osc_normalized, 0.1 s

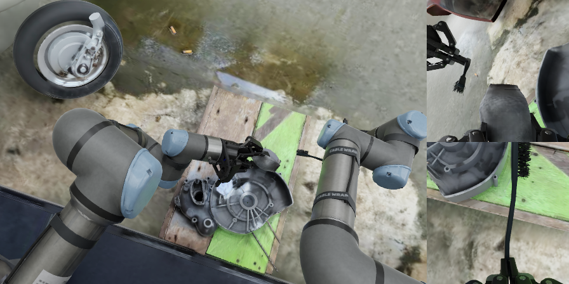R 750 -340 313, -24 22 -95, 90 43 -13, 5. L 642 -131 320, 36 -78 -51, -70 13 -70, 44. Camera 373 -106 1445, 21 12 -97, 48 -88 0

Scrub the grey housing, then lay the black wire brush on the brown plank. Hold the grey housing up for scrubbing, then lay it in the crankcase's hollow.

[0.000, 0.000, 0.000, 0.000, 0.000, 0.000, 0.99, -0.045, -0.039, -0.058, 0.002, 0.076, -0.025, 0.90]
